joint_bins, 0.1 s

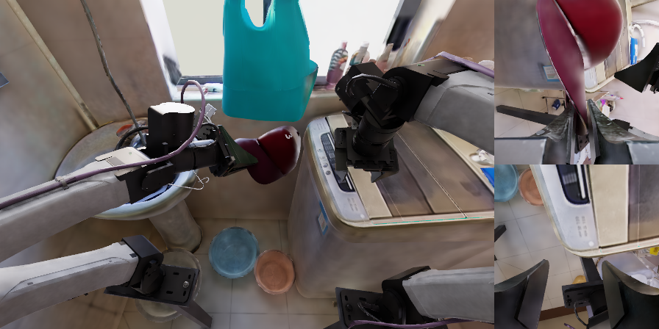R joints 26 77 73 -70 18 26, 235 -196 657, 37 -16 -91, -8 -99 14, 60. L joints -29 51 34 -6 16 -56, 235 56 683, 65 -66 -37, -11 -56 82, 12. Camera -107 5 1034, 68 11 -73, 13 -99 -3

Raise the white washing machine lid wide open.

130 124 114 135 136 119 176 140 136 134 122 145 143 0
